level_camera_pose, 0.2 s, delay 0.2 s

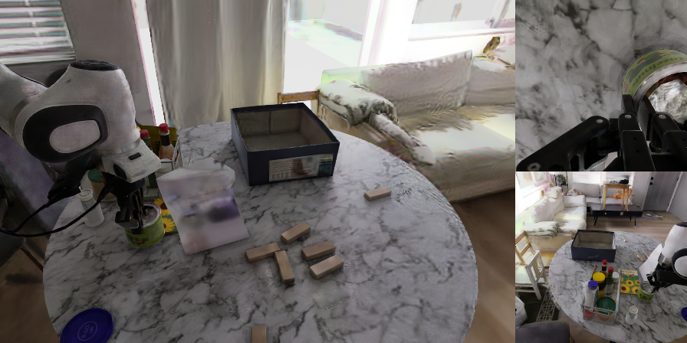R -252 492 502, -1 100 -1, -9 1 100, 9. Camera 571, 0 57 82, 100 -1 0
R437623375499600499491501600009

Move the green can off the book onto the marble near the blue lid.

R433620357500600500482500598000
